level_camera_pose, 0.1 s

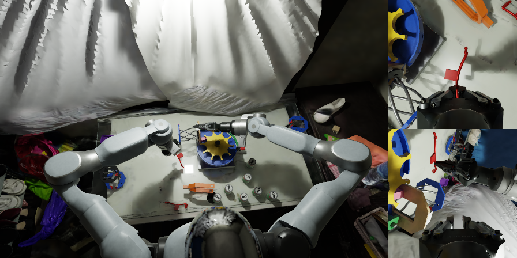R 5 963 513, -94 29 17, -33 -89 -33, 18. L -99 1100 432, 15 98 8, -72 17 -68, 6. Camera 1230, 0 89 46, 100 0 0
R501741378406529517467411467018 L475775358515598508428517432006

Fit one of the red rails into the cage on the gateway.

R494745373405530509469410469018 L473771359518598510437519425000
